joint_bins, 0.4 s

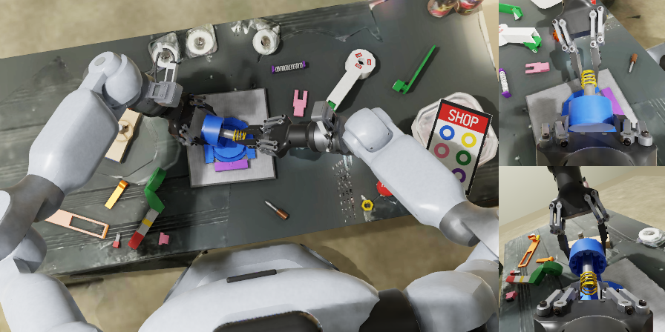R joints -49 56 -15 70 30 -2 -46, 406 -31 120, 24 85 -48, 88 -40 -26, 24. L joints 16 -64 41 -58 -1 -7 65, 434 29 122, -24 -52 -82, -91 41 1, 64. Camera 118 1 1500, 16 -3 -99, -18 -98 0

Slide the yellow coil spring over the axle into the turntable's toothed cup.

133 136 126 124 125 124 131 0 128 128 128 128 128 128 128 63
